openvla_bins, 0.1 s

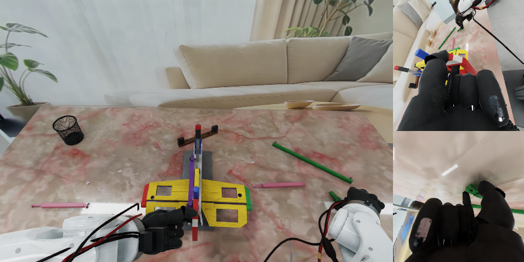R 486 246 703, -16 26 95, -94 24 -22, 28, tips -1 -137 190, 9 -166 186, -26 -133 97, -14 -131 88, 7 -125 77. L -6 200 498, 94 -26 22, 1 67 74, 26, tips -43 131 192, -34 153 185, -41 124 94, -31 126 85, -12 122 85. Camera 689, 1 -68 -73

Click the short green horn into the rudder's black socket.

128 128 128 129 128 128 44 130 126 127 129 130 127 128 128 128 128 128 128 128 128 128 128 128 128 128 128 128 36 128 128 128 128 128 128 128 128 128 128 128 128 128 128 128
